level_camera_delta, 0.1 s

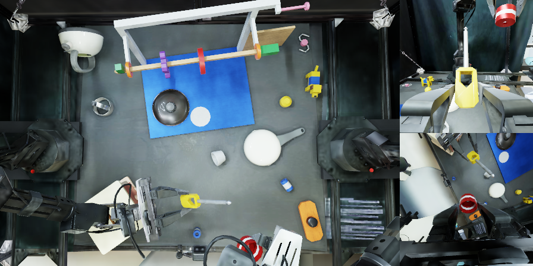R 99 544 -201, -28 96 6, 38 5 93, 42. L -40 668 -129, 98 -10 18, 18 4 -98, 32. Camera 870, -1 100 6, 100 1 0

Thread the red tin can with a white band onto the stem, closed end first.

R482468513502487505488 L482482489500509487488
